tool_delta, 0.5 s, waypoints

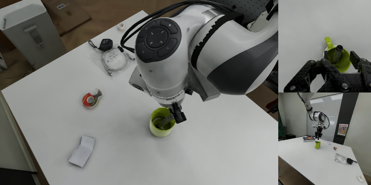R 106 531 218, 24 97 9, 31 1 -95, 52. Camera 691, 0 89 45, 100 0 0

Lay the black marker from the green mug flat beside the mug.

R496510551499499500501
